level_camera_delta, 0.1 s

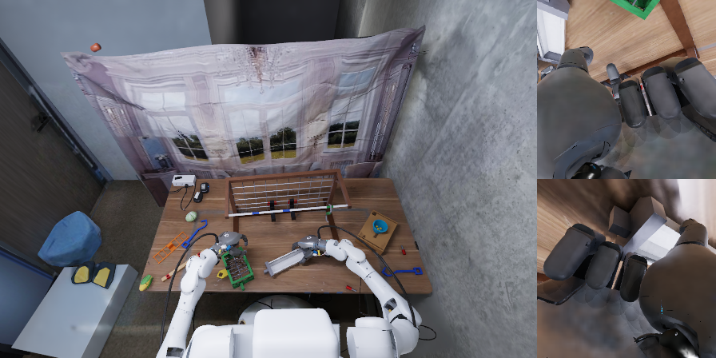R 127 1316 545, -18 96 -22, 43 -13 -89, 62, tips -58 -134 232, -57 -213 233, -17 -147 130, 6 -146 128, 25 -145 122. L -141 1169 530, 26 97 0, -3 0 100, 26, tips -77 148 218, -78 182 219, -37 148 124, -17 150 124, 3 154 118. Camera 1346, -2 77 63, 100 3 0

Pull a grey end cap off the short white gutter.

R501475499499500499457 L500500500500500500502i500500500r500500500
